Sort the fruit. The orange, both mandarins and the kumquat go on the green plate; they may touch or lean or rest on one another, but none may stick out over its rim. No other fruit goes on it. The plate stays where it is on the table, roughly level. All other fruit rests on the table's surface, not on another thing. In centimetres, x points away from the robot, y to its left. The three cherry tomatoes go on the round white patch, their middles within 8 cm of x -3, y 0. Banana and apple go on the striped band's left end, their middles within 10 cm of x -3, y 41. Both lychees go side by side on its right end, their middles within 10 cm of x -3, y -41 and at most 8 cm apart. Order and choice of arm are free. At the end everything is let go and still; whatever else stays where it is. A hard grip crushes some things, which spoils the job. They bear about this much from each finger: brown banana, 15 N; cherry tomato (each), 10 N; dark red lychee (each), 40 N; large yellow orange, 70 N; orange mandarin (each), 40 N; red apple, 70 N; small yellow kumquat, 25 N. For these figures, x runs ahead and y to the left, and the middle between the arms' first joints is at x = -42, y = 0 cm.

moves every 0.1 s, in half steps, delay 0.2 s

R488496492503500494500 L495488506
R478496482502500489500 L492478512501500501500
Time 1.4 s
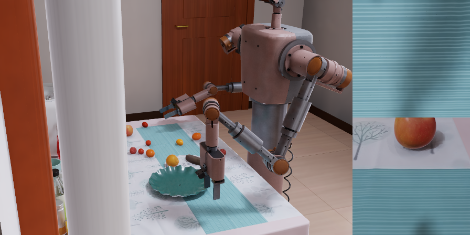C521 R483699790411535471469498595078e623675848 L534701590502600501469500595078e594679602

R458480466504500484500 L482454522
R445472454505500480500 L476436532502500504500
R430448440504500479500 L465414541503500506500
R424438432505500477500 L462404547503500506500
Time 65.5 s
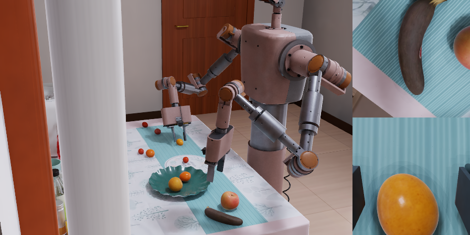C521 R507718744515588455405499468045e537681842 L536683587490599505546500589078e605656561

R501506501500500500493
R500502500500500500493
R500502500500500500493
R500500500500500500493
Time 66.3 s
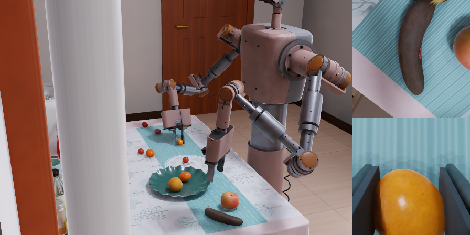C521 R507721744514588455405499468027e538681843 L536683587490599505546500589078e605656561

R500464500
R500446500
R499436499
R499460499
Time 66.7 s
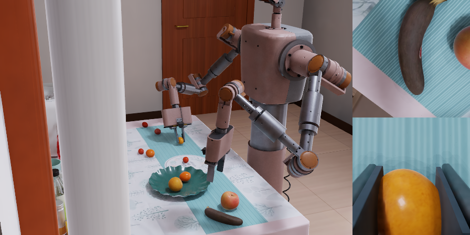C521 R508718745515588456405500468025e537681843 L536683587490599505546500589078e605656561

R497488497
hold
hold
hold
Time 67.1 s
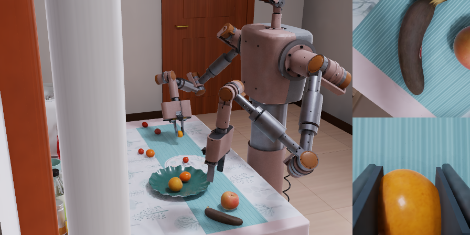C521 R507710744514588455405499468024e533680841 L536683587490599505546500589078e605656561

R500484489500506500500
R496470477500510500500
R491466434500514500500
R488468396500520500500
R490476367499522501500
R488486357499524501500
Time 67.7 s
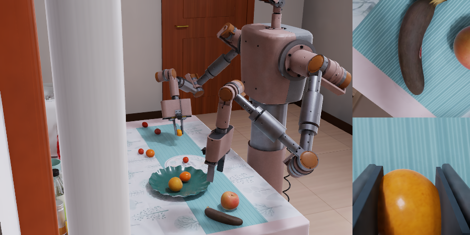C521 R505706736511589455402501478024e531680833 L536683587490599505546500589078e605656561

R489492353499526501500
R491494352499526501500
R491496352499528501500
R489498353500528500500
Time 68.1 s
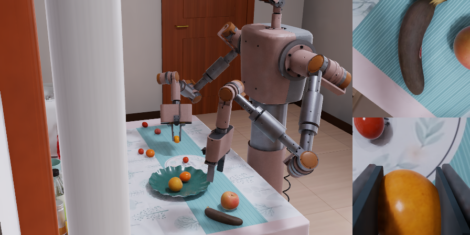C521 R502704708501589454400500498024e526680809 L536683587490599505546500589078e605656561

R489498356500528500500
R491498357499528501500
R494504369499526501500
R493510379500524500500
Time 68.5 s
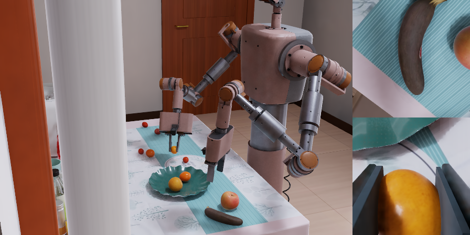C521 R498704676489588454403500524024e527674781 L536683587490599505546500589078e605656561

R494520396500522500500e503452418
R494526407500520500500e499450431
R495538429501514501500
R497544448501512501500
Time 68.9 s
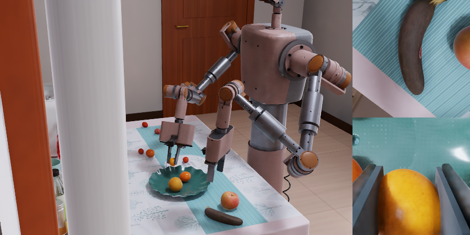C521 R497707656483588456408501538024e528667765 L536683587490599505546500589078e605656561

R495546473
R490546490
R494536497
R494528503
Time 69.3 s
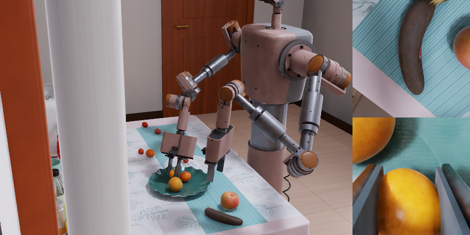C521 R498715645480588457411501545024e522656759 L536683587490599505546500589078e605656561

R497514500
R500508500
R499504501500500500521
R499502501500500500521e506508500
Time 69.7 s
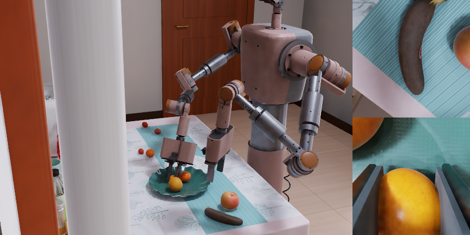C521 R497720645479588457410501544024e519654759 L536683587490599505546500589078e605656561

R500500500500500500507e507508501
hold
hold
hold
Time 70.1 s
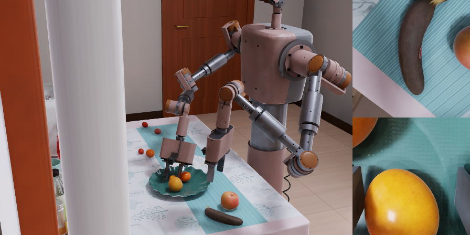C521 R497720646479588457410500544045e519654760 L536683587490599505546500589078e605656561

R500482500
R500462500
R487436526503492500500
R473420552507486501500e476504535
R449440589511476502496e472518556
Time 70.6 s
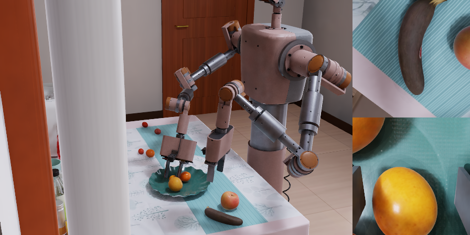C521 R497715647480589458410500543045e517653761 L536683587490599505546500589078e605656561

R444462612514468500500
R438482628520462499500
R432490631524456501500e470502562
R431494630527452501500e479504549
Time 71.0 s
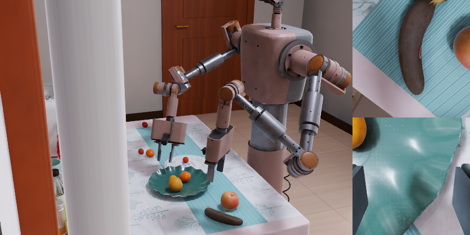C521 R488705666487592464403495522043e510653772 L536683587490599505546500589078e605656561

R436498627525452499500
R438502628525452499500
R435502628526454502500
R443504611526458502500e488494524
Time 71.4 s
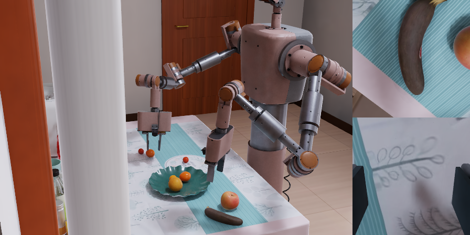C521 R475704692497598478402493483043e503652783 L536683587490599505546500589078e605656561

R451504594523460502500e499502510
R471506560517468499500
R480508542514476500500
R489504520507488501500
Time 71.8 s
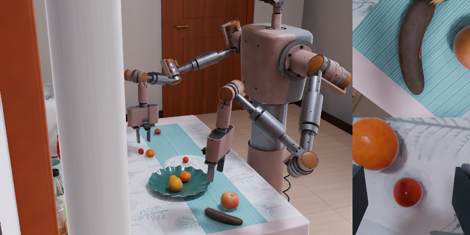C521 R464705713500600495412497452043e499649788 L536683587490599505546500589078e605656561

R497500506e507508496
Re508508494
hold
hold
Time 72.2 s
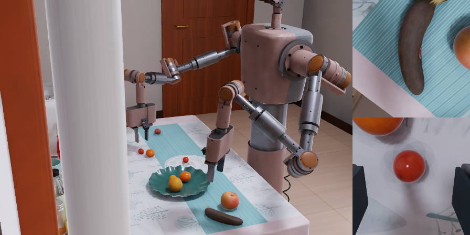C521 R462706718499600500416499445043e499648789 L536683587490599505546500589078e605656561

hold
hold
hold
R497518506
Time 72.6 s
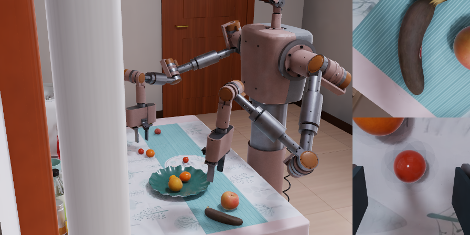C521 R462706717499600500416500445043e499649789 L536683587490599505546500589078e605656561

R496536510
R496554513
R498562514e527538498
R498558511e529538492
R502550504
